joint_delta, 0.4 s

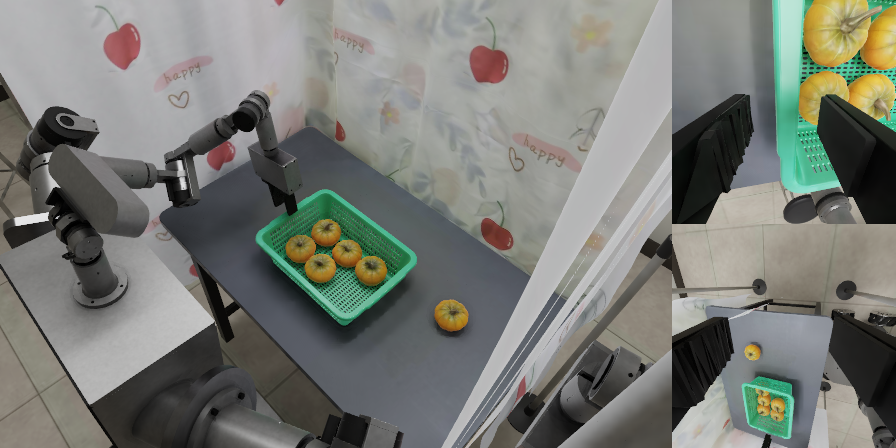R joints 120 61 -116 -108 157 67 96, 282 -519 398, 28 0 -96, -96 -4 -28, 72. L joints 30 84 -74 -90 -46 119 -59, 426 236 131, 0 -19 -98, -1 -98 19, 46. Camera -75 -477 1065, 45 47 -76, 72 -69 0

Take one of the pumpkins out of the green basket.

R500500500500500500500499 L482495488492486521491501
